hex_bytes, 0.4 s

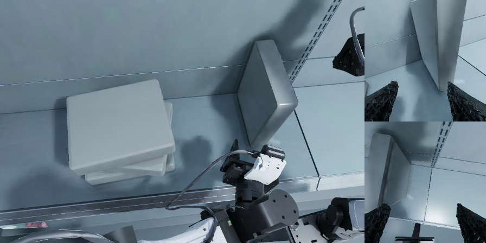R 349 364 330, -12 88 47, 97 1 25, 94. L 159 535 207, 18 23 96, 96 18 -23, 71. Camera 677, 0 89 46, 100 0 0

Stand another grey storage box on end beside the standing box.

8008008008008008000007B260D70881972FA7D3C3
